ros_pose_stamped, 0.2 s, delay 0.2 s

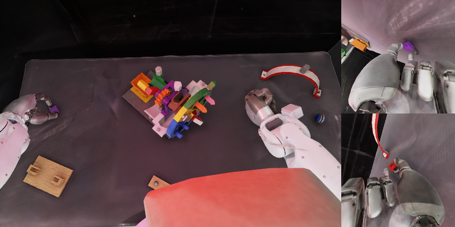R 539 -265 42, 80 -51 -31, -54 -84 0, 37, tips -49 -71 200, -47 -117 200, -25 -78 97, -5 -81 91, 14 -87 81. L 510 483 25, 24 -31 -92, 79 61 0, 34, tips -48 73 197, -47 115 197, -27 76 99, -5 79 94, 13 84 84. Camera 175 75 803, 37 -1 -93, -3 -100 0
right_pose: {position: {x: 0.5392, y: -0.2648, z: 0.0419}, orientation: {x: 0.776, y: -0.229, z: 0.564, w: 0.165}}
right_gripper: {position: 0.0368}
right_thumb: {thumb_x: -0.0495, thumb_y: -0.0711, thumb_z: 0.1997}
right_index: {index_x: -0.0466, index_y: -0.1167, index_z: 0.1996}
right_middle: {middle_x: -0.0248, middle_y: -0.0776, middle_z: 0.0965}
right_ring: {ring_x: -0.0047, ring_y: -0.0805, ring_z: 0.0907}
right_little: {little_x: 0.0135, little_y: -0.0870, little_z: 0.0814}
left_pose: {position: {x: 0.5096, y: 0.4826, z: 0.0246}, orientation: {x: 0.431, y: 0.880, z: -0.089, w: 0.181}}
left_gripper: {position: 0.0342}
left_thumb: {thumb_x: -0.0480, thumb_y: 0.0730, thumb_z: 0.1967}
left_index: {index_x: -0.0467, index_y: 0.1155, index_z: 0.1968}
left_middle: {middle_x: -0.0265, middle_y: 0.0762, middle_z: 0.0987}
left_ring: {ring_x: -0.0054, ring_y: 0.0788, ring_z: 0.0939}
left_little: {little_x: 0.0132, little_y: 0.0843, little_z: 0.0836}

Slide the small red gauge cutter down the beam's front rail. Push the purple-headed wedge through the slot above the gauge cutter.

right_pose: {position: {x: 0.5400, y: -0.2650, z: 0.0368}, orientation: {x: 0.776, y: -0.228, z: 0.565, w: 0.165}}
right_gripper: {position: 0.0400}
right_thumb: {thumb_x: -0.0494, thumb_y: -0.0713, thumb_z: 0.1996}
right_index: {index_x: -0.0465, index_y: -0.1164, index_z: 0.1996}
right_middle: {middle_x: -0.0249, middle_y: -0.0777, middle_z: 0.0964}
left_pose: {position: {x: 0.5107, y: 0.4806, z: 0.0192}, orientation: {x: 0.431, y: 0.879, z: -0.088, w: 0.181}}
left_gripper: {position: 0.0374}
left_thumb: {thumb_x: -0.0477, thumb_y: 0.0736, thumb_z: 0.1965}
left_index: {index_x: -0.0464, index_y: 0.1148, index_z: 0.1966}
left_middle: {middle_x: -0.0265, middle_y: 0.0761, middle_z: 0.0988}
